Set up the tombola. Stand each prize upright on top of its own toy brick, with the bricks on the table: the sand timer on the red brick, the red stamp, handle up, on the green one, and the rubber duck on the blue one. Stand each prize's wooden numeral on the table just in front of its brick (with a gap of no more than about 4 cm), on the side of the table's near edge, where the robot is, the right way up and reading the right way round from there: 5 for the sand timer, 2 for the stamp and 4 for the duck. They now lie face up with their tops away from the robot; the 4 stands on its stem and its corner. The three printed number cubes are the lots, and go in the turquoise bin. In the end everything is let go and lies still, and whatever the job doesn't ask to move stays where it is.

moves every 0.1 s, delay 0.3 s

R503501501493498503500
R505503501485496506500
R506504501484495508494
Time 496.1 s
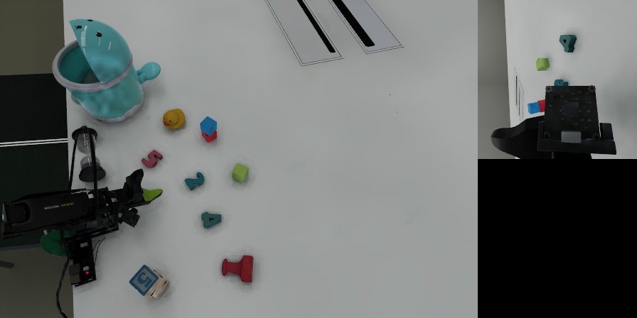C563 R473619300577548542539413530077

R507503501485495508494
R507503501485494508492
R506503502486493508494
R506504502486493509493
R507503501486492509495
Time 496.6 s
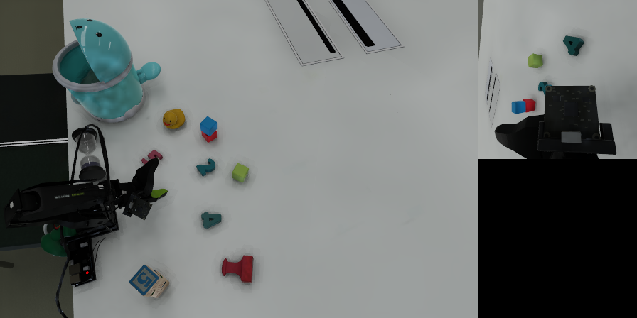C563 R476620301566567534541430559071

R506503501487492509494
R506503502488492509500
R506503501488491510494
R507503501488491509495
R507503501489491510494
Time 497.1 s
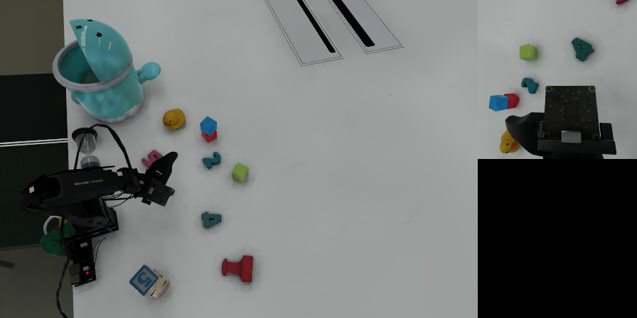C563 R479622303549584524536455582063

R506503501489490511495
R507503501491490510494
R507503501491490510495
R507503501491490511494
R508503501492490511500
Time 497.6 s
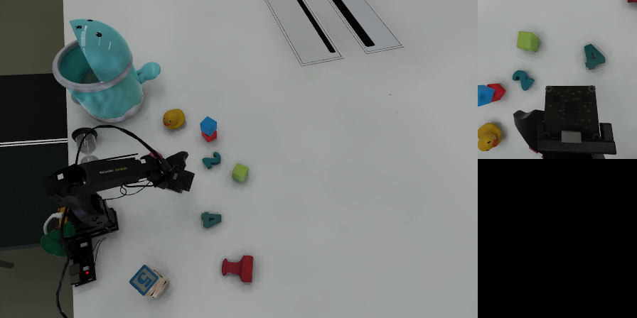C563 R482622304528595514522480595055

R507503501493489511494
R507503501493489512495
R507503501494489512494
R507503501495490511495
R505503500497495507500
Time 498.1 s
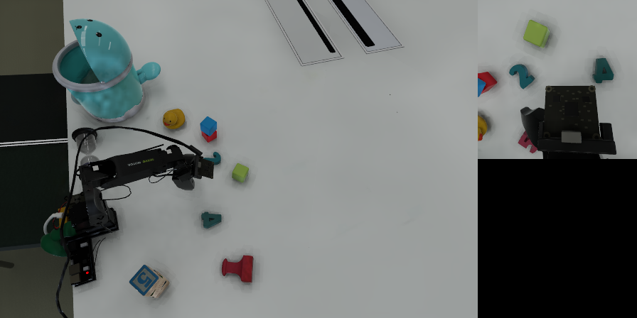C563 R485623305505600502499498600047

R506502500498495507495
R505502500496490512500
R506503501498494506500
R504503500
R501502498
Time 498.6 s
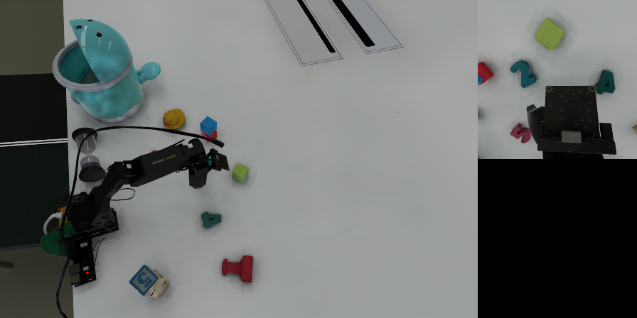C563 R487623306486599494479503598040

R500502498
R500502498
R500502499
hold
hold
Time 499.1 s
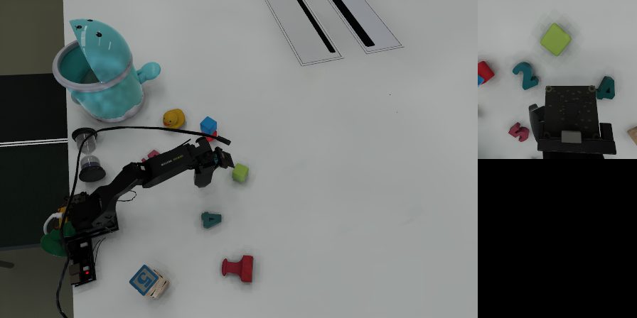C563 R488624306486599494478503597039

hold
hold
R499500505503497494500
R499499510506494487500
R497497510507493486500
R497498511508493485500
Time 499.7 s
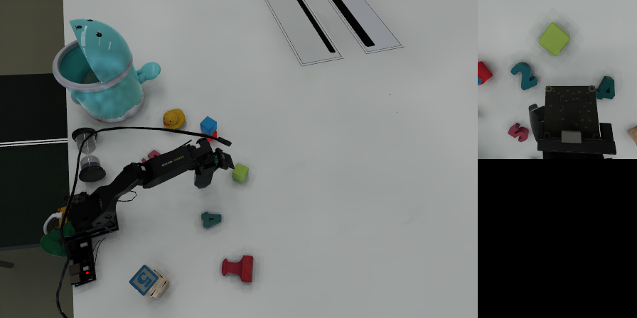C563 R489625306489599495478502598039

R496498510508494486500
R496498509507494489500
R497498508505495491500
R497499508506496491500
R497498508507495490500
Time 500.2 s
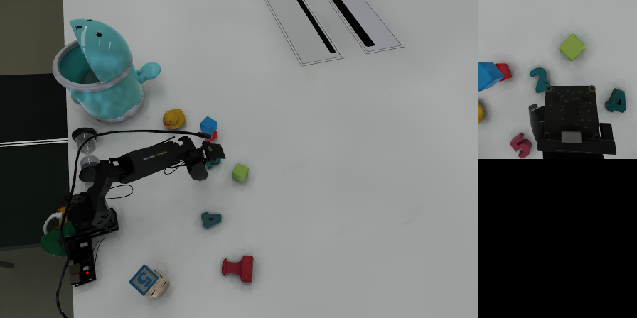C563 R488624311517598509469496595039

R497498508506495490500
R498499505504497495500
R497500502
R498499502
R499498502
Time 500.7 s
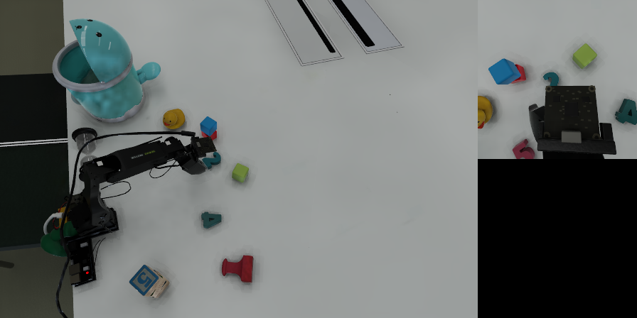C563 R488623314531593520462493592039

R499499502
R499499502
hold
hold
hold
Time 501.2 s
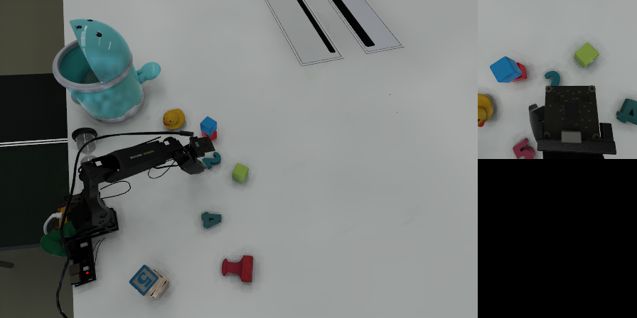C563 R487623314531593520461493592039

R506500501500502500500
R512501502501505500500
R514502502501506501500
R511502501500505502500
R510501501501505500500
R509502500500504501500
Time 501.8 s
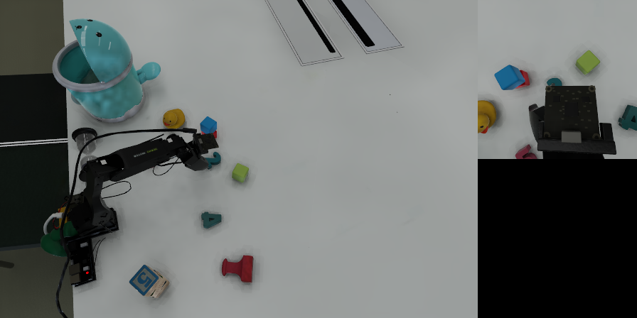C563 R491623316532592521463491593039

R508502500500504501500
R508502500500504501500
R507502500500504501500
R506501500500503501500
R503501498
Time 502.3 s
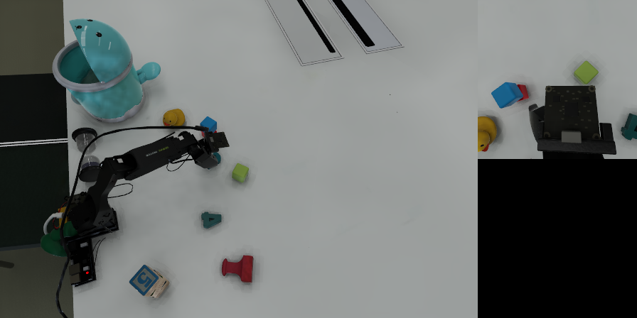C563 R495623317533592521468490594039

R502501497
R501502497
R501501498
R501501498
R501502498
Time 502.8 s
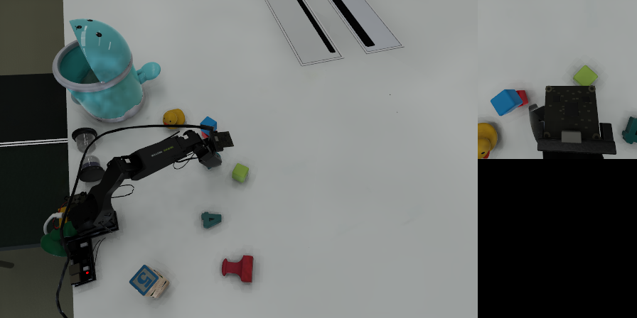C563 R496623318533592521470490595039

R501501498
hold
hold
hold
hold
R499502502500499500500
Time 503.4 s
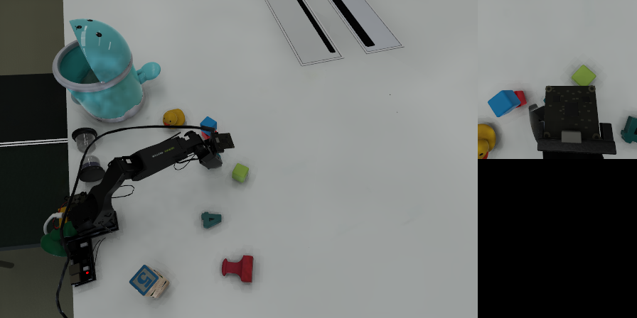C563 R496623317533592520471490595039

R498505504500498500500
R498505505
R498505505500498500500
R499506505
R499506504500498500500
R498506504500497500500
R498506506500497500500
R498506505
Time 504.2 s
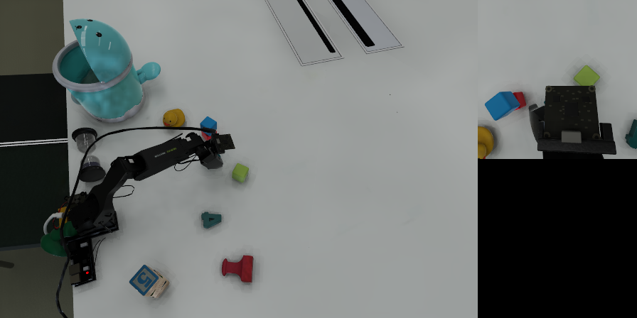C563 R497626318533592520470490595039

R499505505500497500500
R499505506
R499505506
R499505505501497499500
R499506505
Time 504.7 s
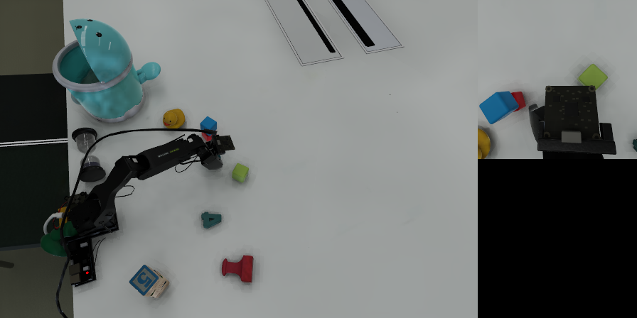C563 R496629319531593520468490594039

R498505505
R498506505500497500500
R498509505499497501500
R497509504499497502500
R496511504498497502500
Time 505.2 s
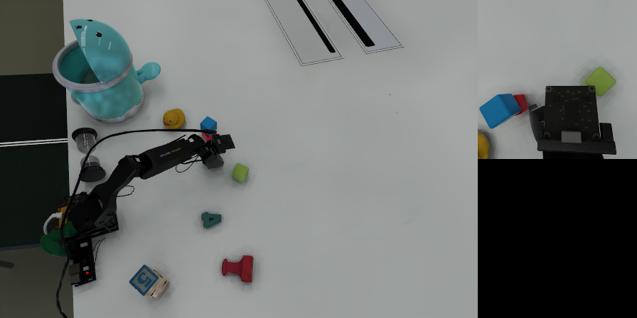C563 R497630321534591523466489593039

R495513504498497503500
R494514503497497504500
R493516502496497505500
R492518503496497506500
R500500500500500500500
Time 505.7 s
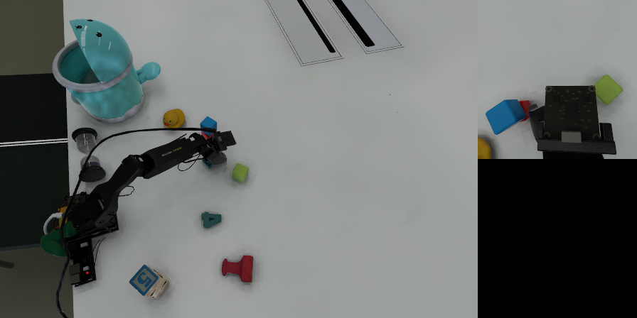C563 R499630324538588527464487592039

R500500500
R497506500498500503500
R497505500
R497505499501507504500
R497505499504514507500
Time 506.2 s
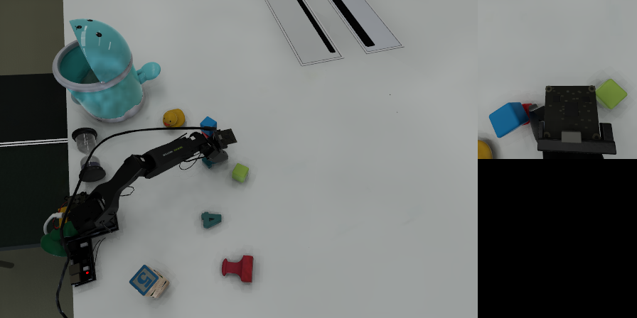C563 R499630325540587529463487592039

R495505498504515508500
R495505498504515508500
R495506498503515509500
R495506498504516509500
R495506497503516510500
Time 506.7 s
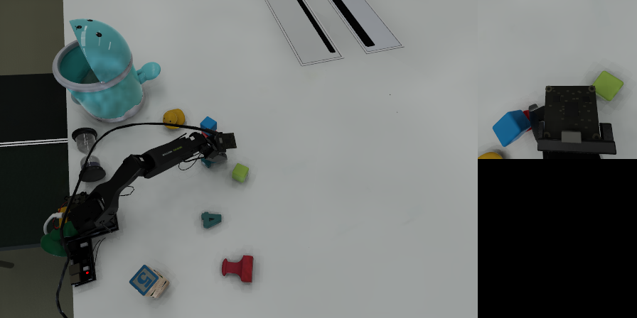C563 R500630325541586530486474595039

R494507497503515510500
R494507498503515510500
R494507498503515510500
R493507498503515510500
R493507498503515510500
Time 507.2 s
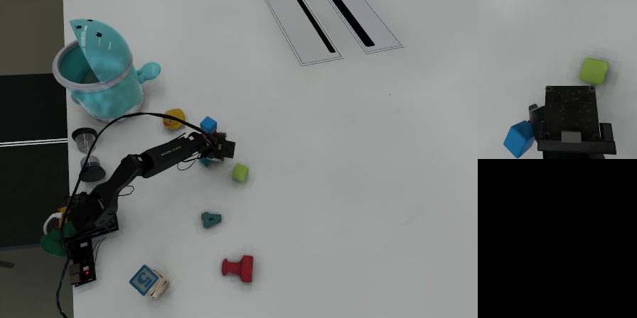C563 R500629324541586530519460590039

R493508498502514510500
R493508498502514510500
R493507498503515510500
R493507498503515510500
R493508498502514510500
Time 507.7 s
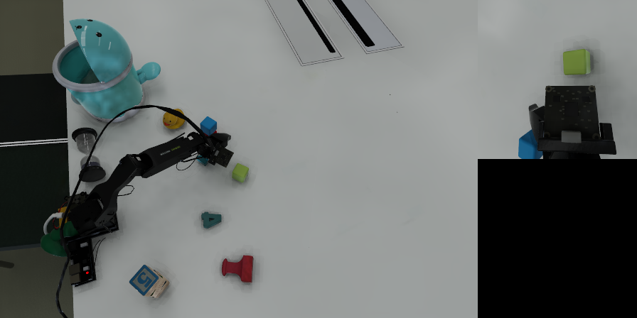C563 R500629324540587529550452572039

R493507499502514510500
R493507499503515510500
R493507499503514509500
R492507499502514509500
R492507499502514510500
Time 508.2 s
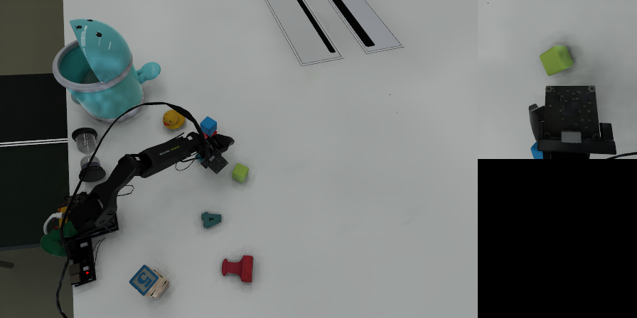C563 R499629323539588528575452546039

R493507499502514509500
R493507500503515509500
R493506500503515509500
R493506500502514509500
R493506499502514509500
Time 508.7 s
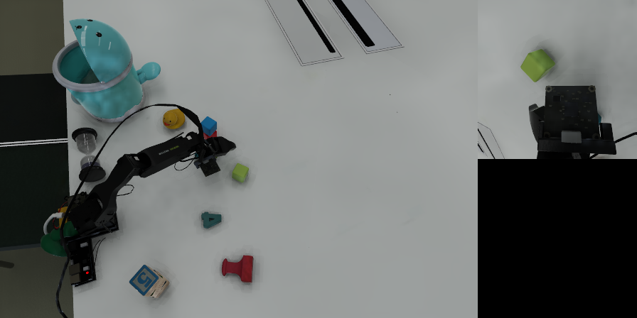C563 R499629322538588528589457514039

R494505500503514508500
R494505500503514508500
R494505500503515508500
R494504500503515508500
R495504501503514507500
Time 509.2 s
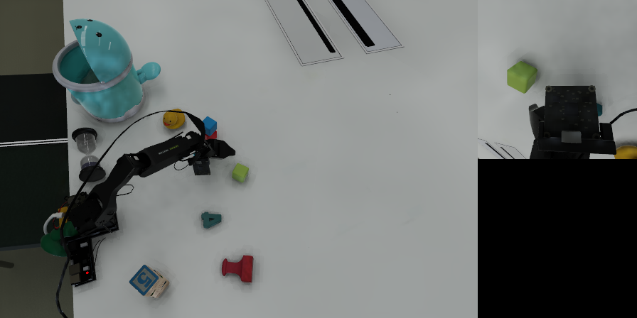C563 R498629322536590526593468481039

R495503501503515507500
R496503501504515506500
R497503501504515506500
R497502500504516506500
R497501501504515505500
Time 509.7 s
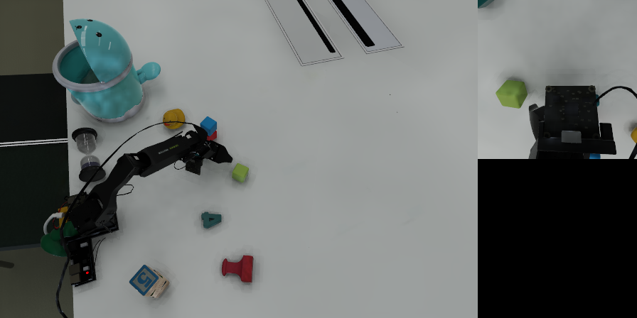C563 R497630321533591524585483449039

R498501501504515505500
R498501500504516505500
R498501500505516505500
R499500500505516504500
R499500499504516505500
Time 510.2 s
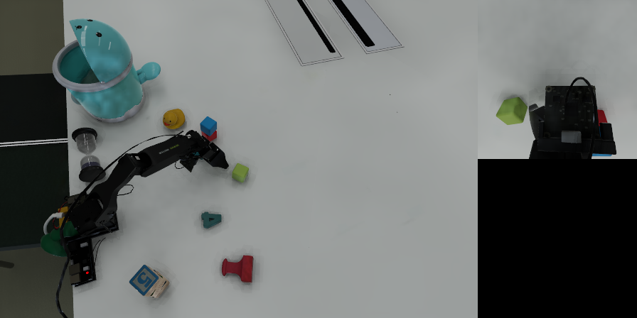C563 R496631321530592523564498423039

R499500499504516505500
R500500500505517504500
R500500500503509502460
R499500501500501500460
R499500501500500500469
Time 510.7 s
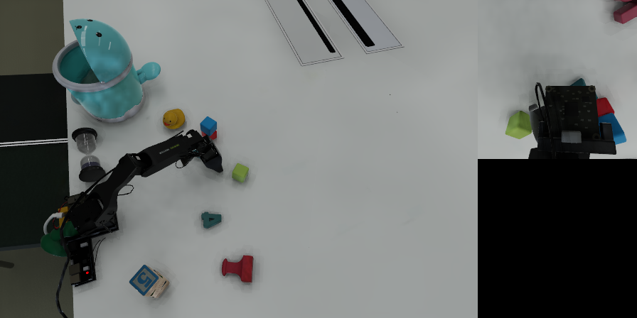C563 R496631320529593522536511407039

R499501500500500501488
hold
hold
hold
R499488499
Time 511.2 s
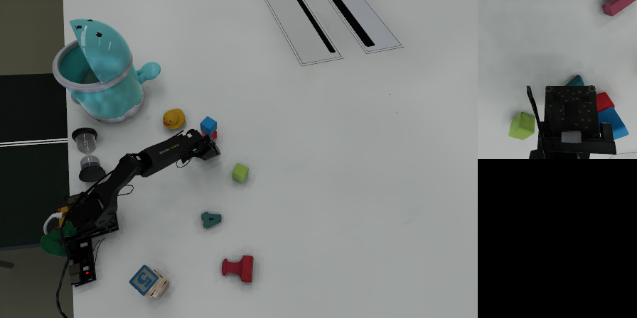C563 R496630320530593522535511407000

R498474499
R501479501502499497500
R502492501502499497500
hold
hold
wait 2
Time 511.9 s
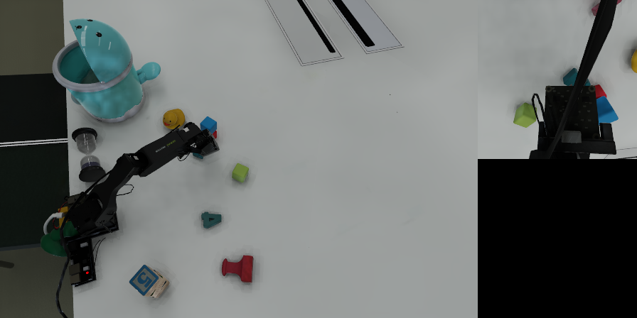C563 R495625320528594521534511407000

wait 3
R491498501500497500514
R482497502500494500511
R479497500499493501538
R481498497499494501532
R485498497500496500523
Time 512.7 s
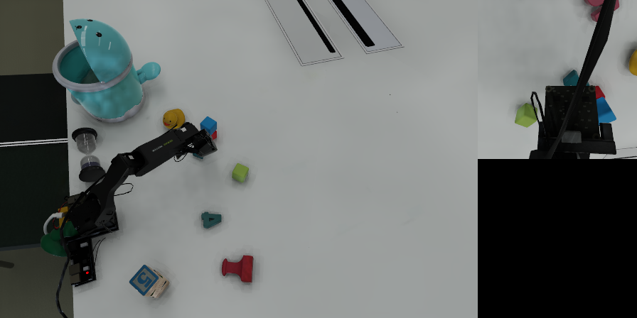C563 R492624320528593522537511408007

R488499498500497500510
R490499499500496500500
R492498499500497500500
R493498499500498500500
R493499500500497500500
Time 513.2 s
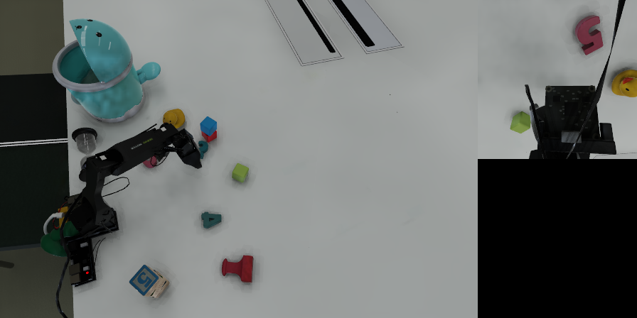C563 R485623318525594523544510411039

R493499500500497500500
R494499500
R497499500
hold
hold
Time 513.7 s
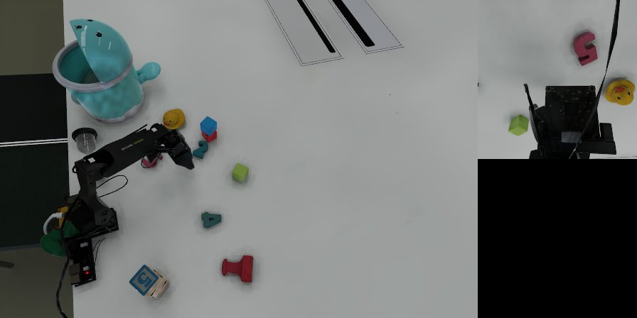C563 R481622317524594524547510412039

hold
R501500502499491497500
R501499503497483495500
R500499502496482495500
R501499502496482495500
R501499502496482495500
